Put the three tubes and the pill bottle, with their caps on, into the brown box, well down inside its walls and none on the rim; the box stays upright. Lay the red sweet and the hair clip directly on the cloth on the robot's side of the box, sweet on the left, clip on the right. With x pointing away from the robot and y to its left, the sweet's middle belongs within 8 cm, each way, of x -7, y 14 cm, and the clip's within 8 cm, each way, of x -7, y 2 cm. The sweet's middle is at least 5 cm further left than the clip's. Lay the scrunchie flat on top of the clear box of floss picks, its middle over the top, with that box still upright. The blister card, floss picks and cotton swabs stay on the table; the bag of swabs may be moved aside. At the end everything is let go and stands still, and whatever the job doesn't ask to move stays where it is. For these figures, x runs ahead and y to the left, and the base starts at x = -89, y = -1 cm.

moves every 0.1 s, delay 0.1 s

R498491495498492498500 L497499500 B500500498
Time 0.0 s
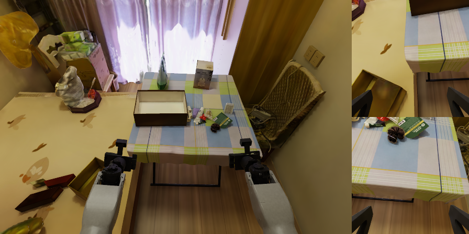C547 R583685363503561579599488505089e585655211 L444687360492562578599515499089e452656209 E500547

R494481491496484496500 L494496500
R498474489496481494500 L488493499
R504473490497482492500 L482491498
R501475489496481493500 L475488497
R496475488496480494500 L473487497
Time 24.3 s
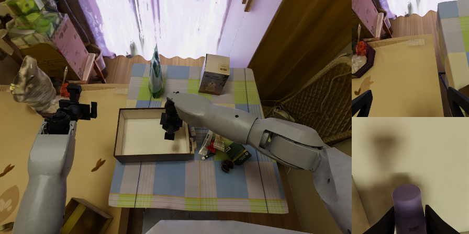C561 R499706341495599486401497511034e584618287 L406663356493562578599515498089e421642206 E500562

R497511500
R497509499
R496506499
R496506499
R496506499
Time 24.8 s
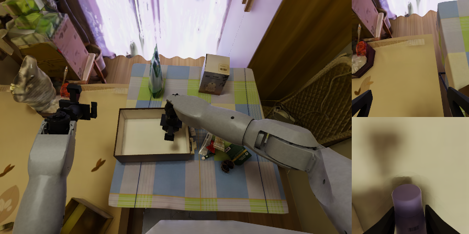C561 R499709342495599487401497511034e582618286 L406663356493562578599515498089e421642206 E500562

R496508498
R496507497
R497504498500499500515
R496501498500499500515
R496500499500499500511
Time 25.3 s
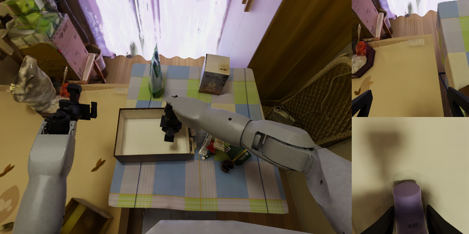C561 R499712342496599487401497511046e580619286 L406663356493562578599515498089e421642206 E500562

R497500499
R498500499
R498500499
R498500499
hold
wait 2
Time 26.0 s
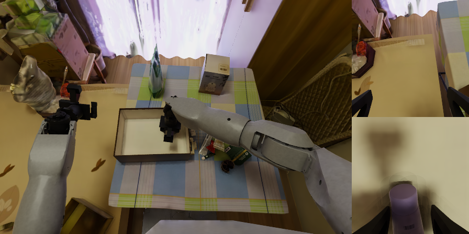C561 R498711341496599486401497510047e582618286 L406663356493562578599515498089e421642206 E500562

hold
R501481500
R502462500
R505451499501503501500
R514449507503506500500
R521454505503507499500
R522460502502507498500
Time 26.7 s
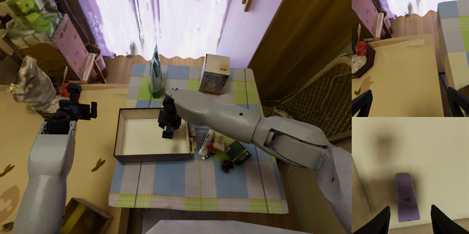C561 R500690341495599489401497516047e591615287 L406663356493562578599515498089e421642206 E500562

R525467500502506498495
R528472499502506499495
R535481498502507499495
R542488498503507498500
R532495498502505498500
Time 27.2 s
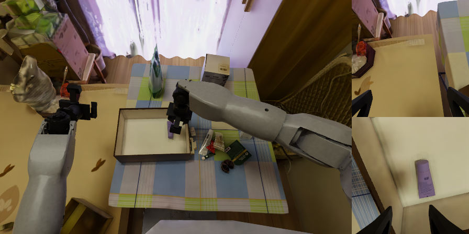C561 R514678340496600494403498525042e605611286 L406663356493562578599515498089e421642206 E500562

R532501497501504498500
R534502496501505499500e530491491
R533502496501505500500e530490491
R540505498501505499500
R542505500502505498500
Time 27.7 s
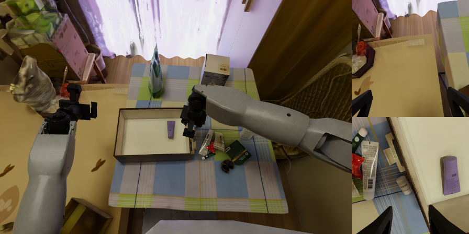C561 R528680338498600495405499531042e618608281 L406663356493562578599515498089e421642206 E500562

R543506498502505498500
R529504497501504499500
R529510496501505499500
R531513497502506499500
R523510497501504500500
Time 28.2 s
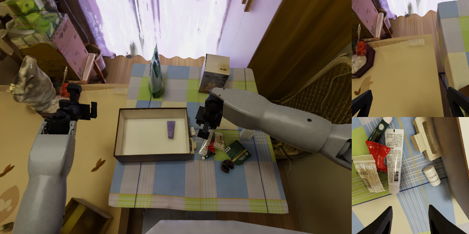C561 R542684336499600499407499537042e627607275 L406663356493562578599515498089e421642206 E500562

R521516497500503499500
R516521499501503499500
R511517499
R508518496
R505518498
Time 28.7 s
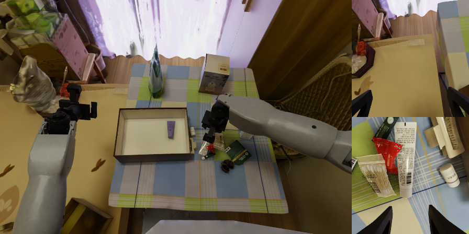C561 R547691336499600500408499540042e630607272 L406663356493562578599515498089e421642206 E500562

R505517500
R504513499
R500510499
R499509499
R499509499
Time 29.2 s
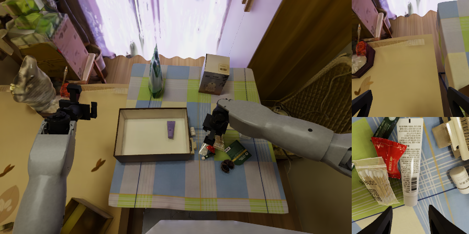C561 R549697336500600500409500541042e629609271 L406663356493562578599515498089e421642206 E500562

R500509499
R500509499
R500508500
R499505499
R499502499
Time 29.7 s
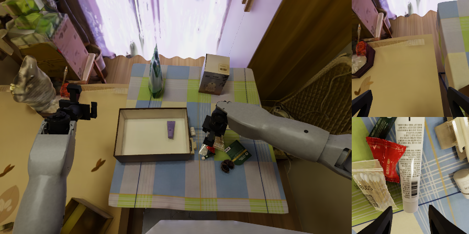C561 R549701336500600500409500541042e627610271 L406663356493562578599515498089e421642206 E500562

hold
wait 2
R501513503
R502526506501501500500
R502531503
R500529498
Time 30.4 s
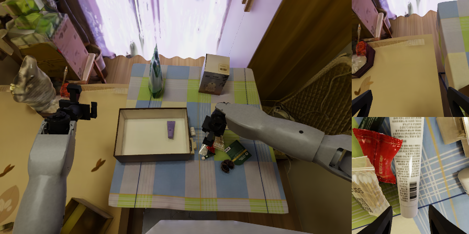C561 R550709338500600501409500542042e625612271 L406663356493562578599515498089e421642206 E500562

R499521498
R498515499
R500508500499500500495
R500503500499500500495
R500500500500500500490
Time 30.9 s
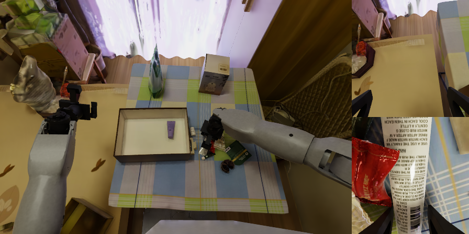C561 R550715338500600500409500541035e622615271 L406663356493562578599515498089e421642206 E500562

R500500500500500500490
R500500500500500500490
R501500500500500500490
R500499500500500500495
R500500500500500500495
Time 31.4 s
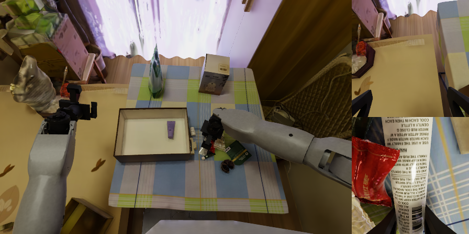C561 R550715338500600500409500541029e621615271 L406663356493562578599515498089e421642206 E500562

R501500511500500500495
R501499522500500500505
R501500530
R501501532
R501489522
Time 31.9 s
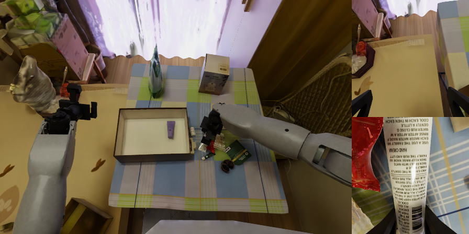C561 R550715346499600499409500541030e619614274 L406663356493562578599515498089e421642206 E500562

R500476513
R499457506
R502444503
R505459507
R506482508e507496499
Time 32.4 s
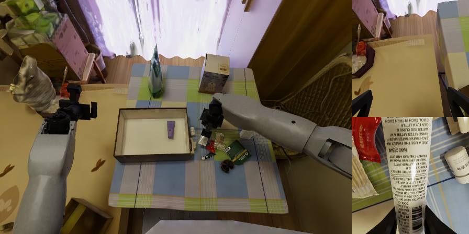C561 R548697349499600500408499540030e621611276 L406663356493562578599515498089e421642206 E500562

R506499502
R501505494
R501504495
hold
R501498501
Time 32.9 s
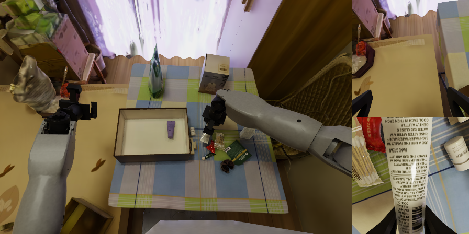C561 R550699348500600500409500541030e623610276 L406663356493562578599515498089e421642206 E500562

R501498502
R500499502
hold
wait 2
R491478499
R481457498500498500500
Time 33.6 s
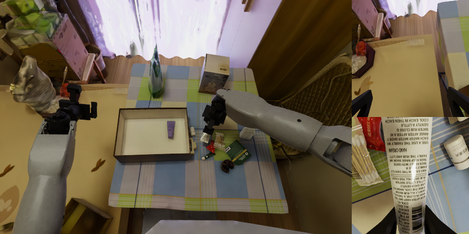C561 R550697348501600499409502541030e622609277 L406663356493562578599515498089e421642206 E500562

R470449500501496501500
R468453503502496501500
R465471499501497501500
R461483496500496501500
R462491494500496501500
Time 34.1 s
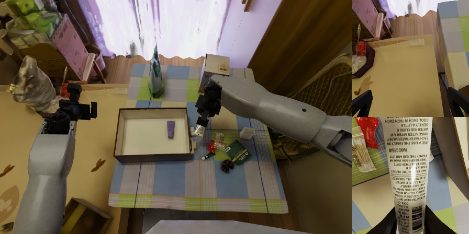C561 R536677350500600501407500537030e619606282 L406663356493562578599515498089e421642206 E500562

R460496493500496501500
R461500494
R458501495500497500500
R468501497
R468503497500497500500
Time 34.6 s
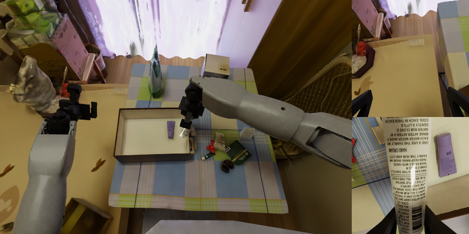C561 R516677346499600500405499531030e606609287 L406663356493562578599515498089e421642206 E500562

R467506497
R463509497500497499500e470501511
R471506495e479498509
R471507496
R469512500501499501500
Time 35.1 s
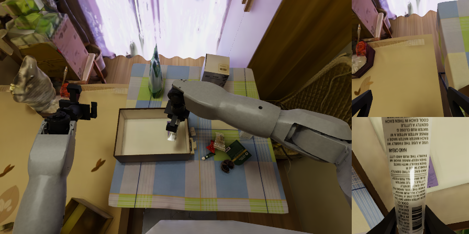C561 R504680344500600499404500528030e596610290 L406663356493562578599515498089e421642206 E500562

R469518499500498500500
R468524495
R469527494
R472529493500498501500
R476533493
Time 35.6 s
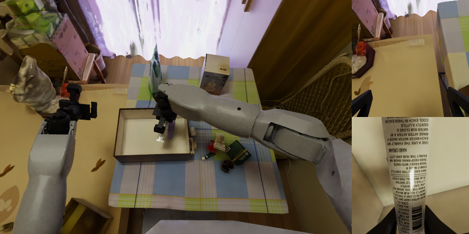C561 R492690346500600501404500527030e583613291 L406663356493562578599515498089e421642206 E500562

R478533494
R479531495500498500500
R483522495
R488519496
R493518497
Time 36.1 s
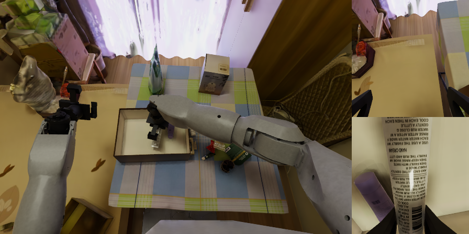C561 R485703344500600500403500525030e572617289 L406663356493562578599515498089e421642206 E500562

R495517497
R497515497
R496512498
R496509498
R496508498
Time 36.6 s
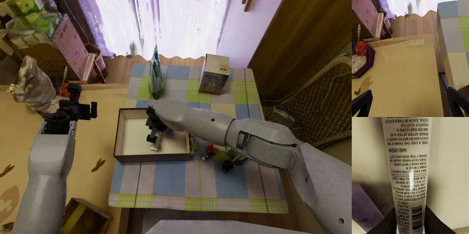C561 R484710345500600500403500526030e568618287 L406663356493562578599515498089e421642206 E500562

R497508497
R498509497
R498509498
R498507497499499500515
R497503497499499500515
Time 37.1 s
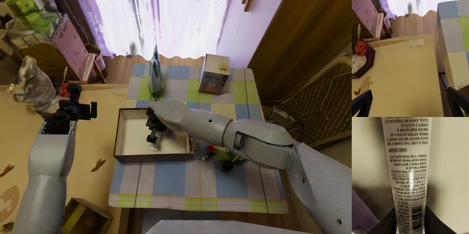C561 R484712345500600500403500526033e567618287 L406663356493562578599515498089e421642206 E500562

R497501497500500500511
R498501498
R499502498
R499502498
R499501498
R499501498
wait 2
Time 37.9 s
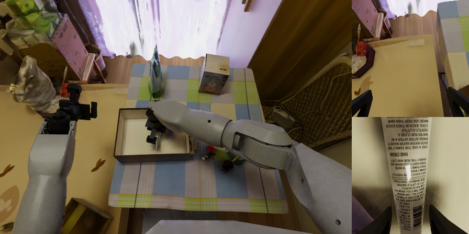C561 R483713344500600500403500525043e567619287 L406663356493562578599515498089e421642206 E500562

hold
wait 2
R502481500
R504462499
R514454496499502501500
R529456500500504501500
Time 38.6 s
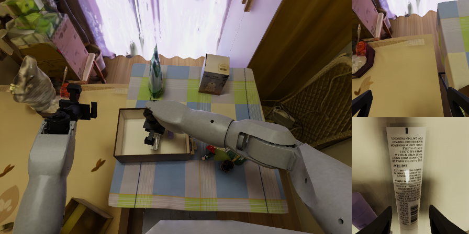C561 R481702340499600499403499524043e573618287 L406663356493562578599515498089e421642206 E500562

R540461497500505500500
R543464494499506499500
R540466492499506500500
R536466490499505501500
R536473489499504500519
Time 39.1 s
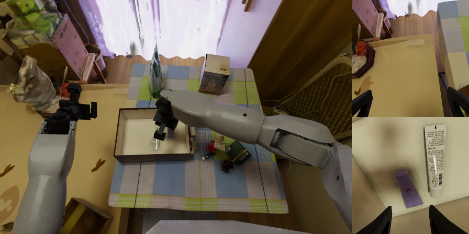C561 R498684337498600498406499533043e593614288 L406663356493562578599515498089e421642206 E500562

R538479490500505500519
R530488494500504500511
R532493493499504500500
R534494489499504500500e534489493
R529496489499504500500e530488495
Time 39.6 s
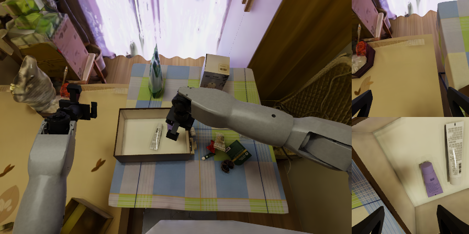C561 R513677330497600496408499539061e610610284 L406663356493562578599515498089e421642206 E500562

R535500492499504499500
R537500494500505500500
R533500492500504500500
R537504491499504499500
R537508487499504500500
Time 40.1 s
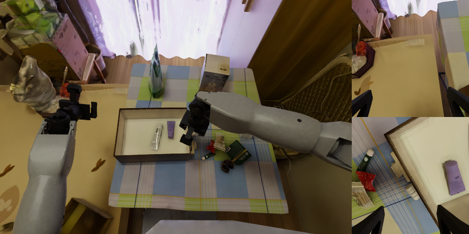C561 R526677327498600497410499544061e622607278 L406663356493562578599515498089e421642206 E500562

R539508486499504500500
R531506490499503500500
R530509492499504500500
R531512491499504500500
R525510491499503500500
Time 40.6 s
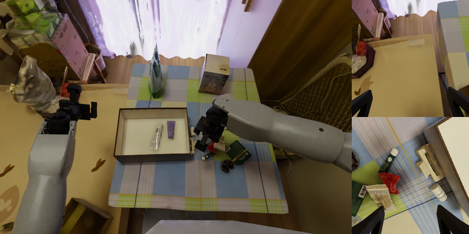C561 R541681321496600496413499549061e633606270 L406663356493562578599515498089e421642206 E500562

R525517492499503499500
R520522493499503500500
R515517494
R512518495
R509518499
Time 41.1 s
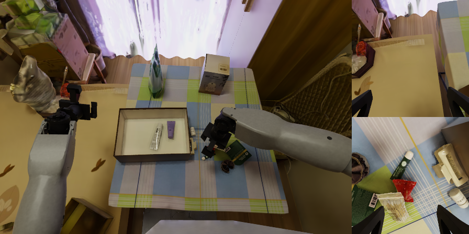C561 R546689317495600494415499552061e637606265 L406663356493562578599515498089e421642206 E500562

R508518499
R506513499
R503511498
R502510499
R502509501
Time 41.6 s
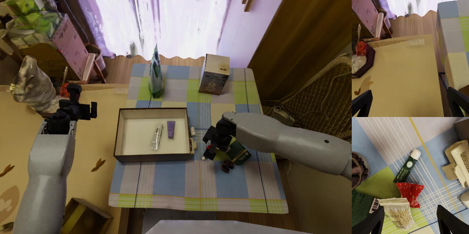C561 R549695318496600494415500553061e637607264 L406663356493562578599515498089e421642206 E500562

R500508500
R500507500
R500508499
R500506500
R500503500
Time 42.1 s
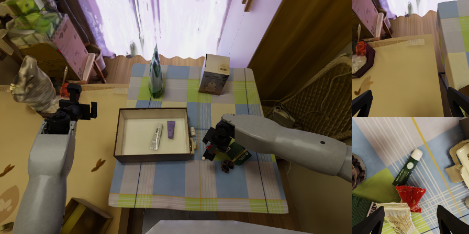C561 R549699318496600494415500553061e636609264 L406663356493562578599515498089e421642206 E500562

hold
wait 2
R501514502498505502500
R502527503496509503500
R503532500496507501500
R501528498498503500500
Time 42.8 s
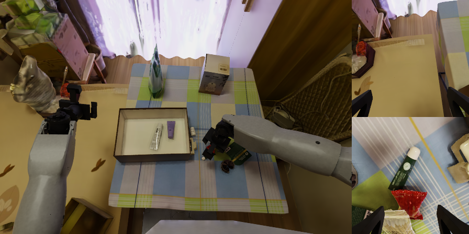C561 R551708319494599492420500560061e634611263 L406663356493562578599515498089e421642206 E500562

R498520499
R497515499
R498508499500499500495
R500503500500500500495
R500500500500500500495
